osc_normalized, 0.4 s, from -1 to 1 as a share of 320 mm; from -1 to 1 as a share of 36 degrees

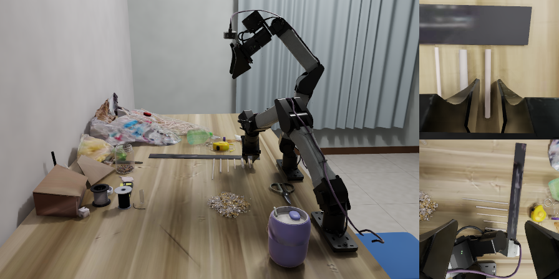R 249 -271 425, 78 -5 -62, 0 -100 7, 87. L 156 -335 21, -7 -67 -74, -100 10 1, 23. Camera 424 1114 597, -6 -95 -31, -100 6 0

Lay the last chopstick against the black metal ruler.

[0.000, 0.000, 0.000, 0.000, 0.000, 0.000, -1.00, 0.001, 0.080, 0.171, 0.005, 0.005, -0.001, 0.45]
